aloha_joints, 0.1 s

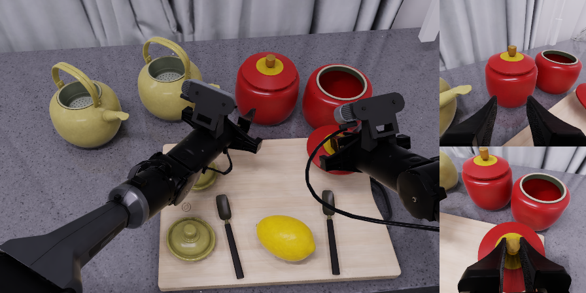R joints 11 83 -52 -1 9 0, 413 -211 95, 78 17 -60, 21 -98 0, 18. L joints -34 116 -81 11 -16 -10, 493 -47 100, 78 -57 -27, -59 -81 1, 39. Camera 15 32 641, 59 -5 -80, -9 -100 0
[-0.588, 2.024, -1.407, 0.185, -0.287, -0.176, 0.39, 0.190, 1.451, -0.910, -0.023, 0.157, 0.008, 0.18]

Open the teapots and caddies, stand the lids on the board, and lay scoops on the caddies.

[-0.589, 2.033, -1.398, 0.159, -0.282, -0.149, 0.40, 0.190, 1.508, -0.879, 0.015, 0.103, -0.035, 0.04]
